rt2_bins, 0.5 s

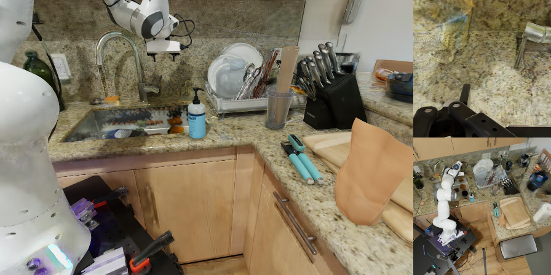R 650 486 387, 39 53 -76, -80 60 1, 89. Camera 39 -431 515, 62 63 -46, 71 -70 -1

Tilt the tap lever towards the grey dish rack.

0 128 128 128 128 128 128 0
